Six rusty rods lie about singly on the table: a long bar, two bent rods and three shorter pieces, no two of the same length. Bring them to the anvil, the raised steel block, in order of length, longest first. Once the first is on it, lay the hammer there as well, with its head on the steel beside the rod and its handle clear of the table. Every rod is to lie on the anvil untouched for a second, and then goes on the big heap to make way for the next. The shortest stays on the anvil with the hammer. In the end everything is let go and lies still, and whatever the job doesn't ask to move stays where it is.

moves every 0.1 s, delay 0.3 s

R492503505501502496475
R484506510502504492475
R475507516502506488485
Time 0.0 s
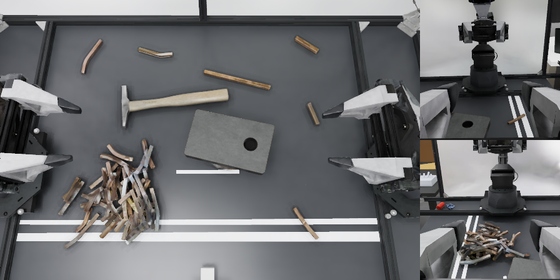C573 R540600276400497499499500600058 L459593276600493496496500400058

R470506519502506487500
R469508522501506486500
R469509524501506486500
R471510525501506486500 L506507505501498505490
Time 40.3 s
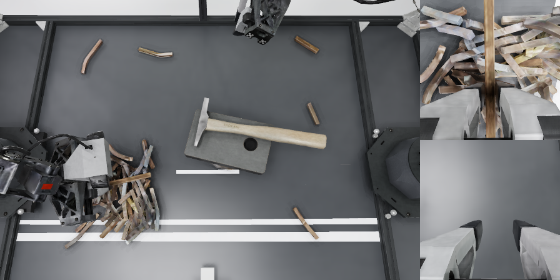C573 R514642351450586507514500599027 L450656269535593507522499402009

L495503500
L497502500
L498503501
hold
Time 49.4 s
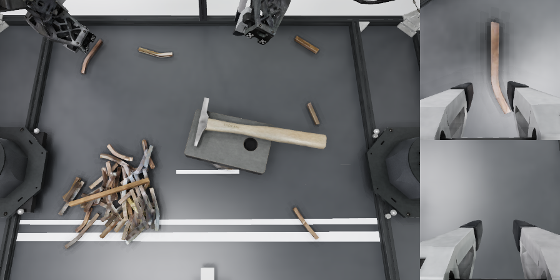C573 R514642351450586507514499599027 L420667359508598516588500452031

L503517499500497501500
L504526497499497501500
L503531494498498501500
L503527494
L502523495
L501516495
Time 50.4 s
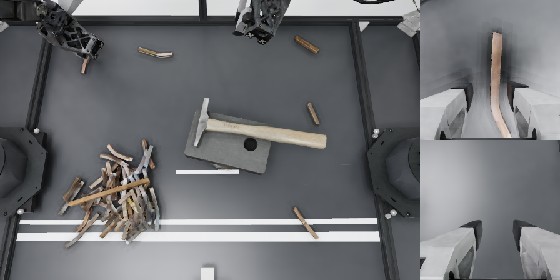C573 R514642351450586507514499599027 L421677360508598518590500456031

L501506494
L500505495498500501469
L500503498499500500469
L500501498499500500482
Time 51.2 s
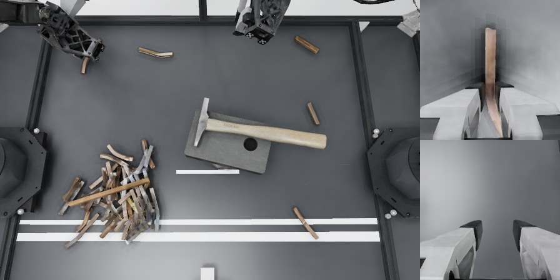C573 R514642351450586507514499599027 L421678359508598517590500456008

L500484498
L503470497
L506459498
L517450496
L524447490
L532446484
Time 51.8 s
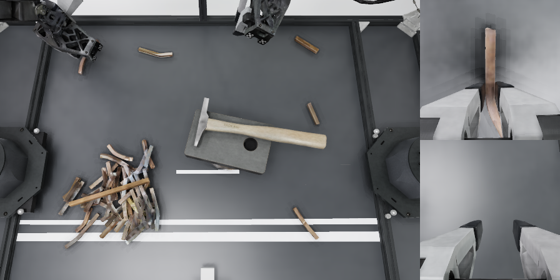C573 R514642351450586507514499599027 L421672356507599514590500456008

L534446482
L532451484
L529455486
L518469494
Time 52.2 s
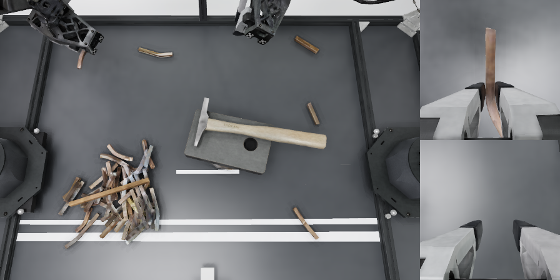C573 R514642351450586507514499599027 L430656350507599514590500457008

L509482500
L503489505
L502491506
L502491506
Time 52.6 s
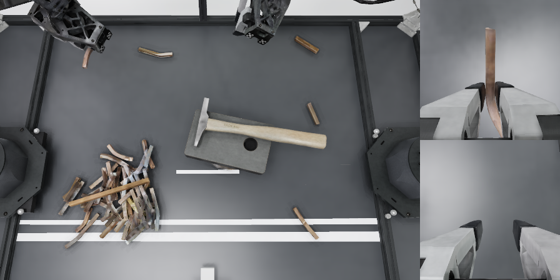C573 R514642351450586507514499599027 L436647345507599514590500455008

L502491506
L501493505
L500496503
L500498501
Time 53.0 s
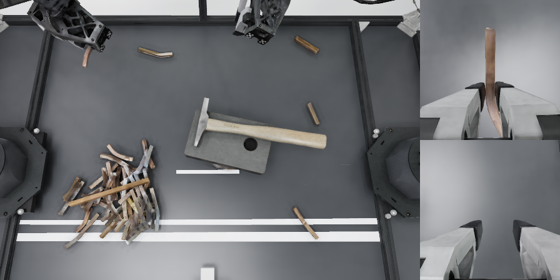C573 R514642351450586507514499599027 L437646345507599516590500455008

hold
hold
hold
hold
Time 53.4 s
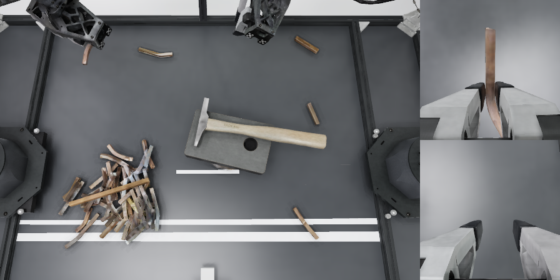C573 R514642351450586507514499599027 L437645346508598516590500455008

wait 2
L508500494500504500492
L515500488499509500492
L526500480499514501492
L533500475500518500492
L536501472500520500492
L536503472499520501492
L536503473499519501492
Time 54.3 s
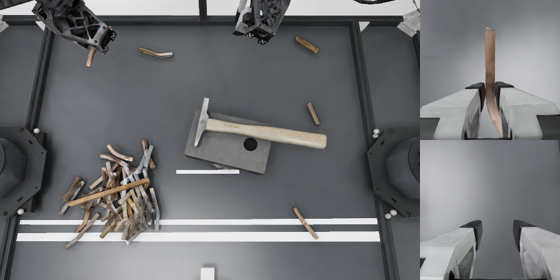C573 R514642351450586507514499599027 L443643341510598516584500445008

L535504472499520501492
L536503471499520501492
L536503471499520501492
L535502472500519501492
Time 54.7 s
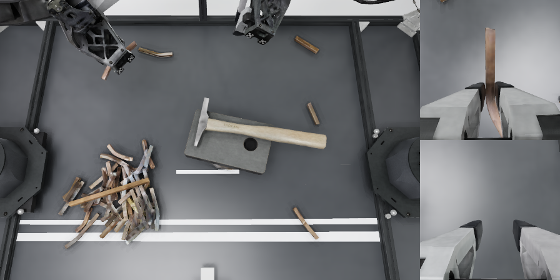C573 R514642351450586507514499599027 L456643332514598513569500428008

L535503472500519501492
L535503471499520501492
L534503470499520501492
L535502471499519501492
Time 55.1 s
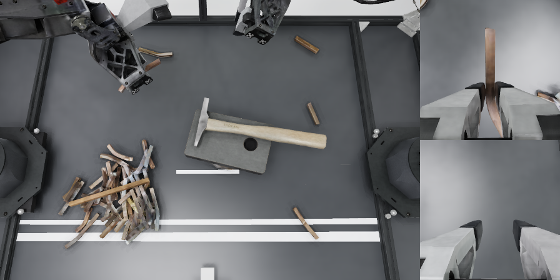C573 R514642351450586507514500599027 L468643323516598510552501414008

L535502471500519501492
L535502471500519500492
L534502470499520500492
L534502470499520501492
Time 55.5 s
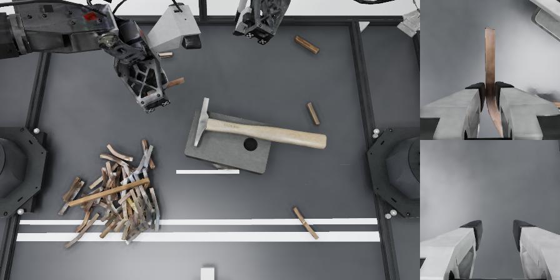C573 R514642351450586507514500599027 L479643315517598507531501405008

L535502470499519501492
L535502470500519501492
L534503469500519500492
L534503469500520500492
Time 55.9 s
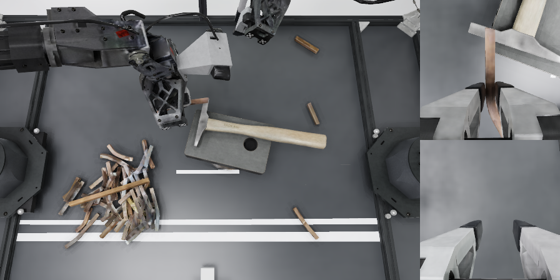C573 R514642351450586507514500599027 L490642307518598503512501401008

L534503469499520500492
L534505470499519500492
L532506471499518500492
L522505479500512500492
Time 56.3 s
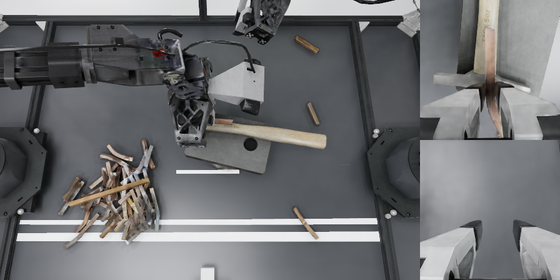C573 R514642351450586507514500599027 L503643296518598499486502401008

L516509483500510500492
L513512485500509500492
L512514486499508500492
L508508488499505499492
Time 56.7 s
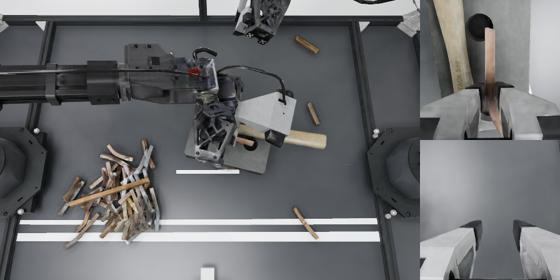C573 R514642351450586507514500599027 L512645290517598496471502404008

L505508491499503499492
L503508493
L501510494
L500509494
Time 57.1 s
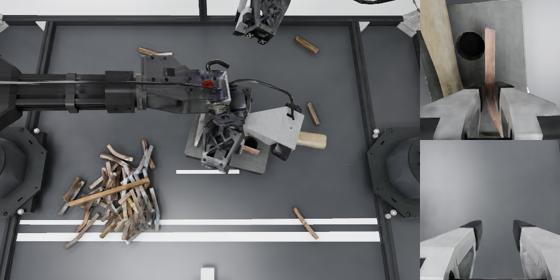C573 R514642351450586507514500599027 L515649288517598495466501406008

L499510494
L498511494
L497510494
L497510494
